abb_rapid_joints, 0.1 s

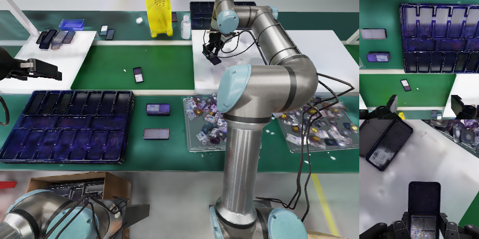R joints 89 -40 47 -97 -90 -31, 813 -181 133, -1 0 -100, -50 86 1, 52. L joints 73 -126 111 -103 -81 -15, 374 370 436, 49 1 -87, -1 100 0, 88. Camera 77 2 762, 46 0 -89, 0 -100 0
T_ROB_R: MoveAbsJ [89.5,-40.2,47.1,-96.5,-89.9,-30.8], vmax, fine, tool0;
T_ROB_R: g_MoveTo 52.0;
T_ROB_L: MoveAbsJ [72.7,-126.1,110.8,-102.7,-81.3,-15.4], vmax, fine, tool0;
T_ROB_L: g_MoveTo 87.6;

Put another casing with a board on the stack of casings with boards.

T_ROB_R: MoveAbsJ [96.0,-51.2,66.1,-105.0,-90.0,-41.1], vmax, fine, tool0;
T_ROB_R: g_MoveTo 12.1;
